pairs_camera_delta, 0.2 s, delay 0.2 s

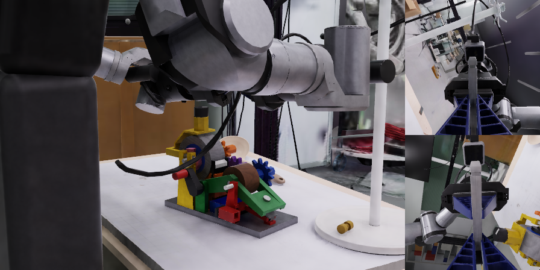R 52 -102 1089, -50 -7 86, 33 90 27, 10. L 79 -118 1109, 68 -3 -73, -34 -90 -27, 10. Camera 385, 0 -98 -21

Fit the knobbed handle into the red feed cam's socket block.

R: position x=+0 y=+0 z=+0 rotation rx=+0.0 ry=-0.1 rz=+0.0 grip=-10 | L: position x=+0 y=+0 z=+1 rotation rx=-0.2 ry=+0.1 rz=-0.4 grip=+16
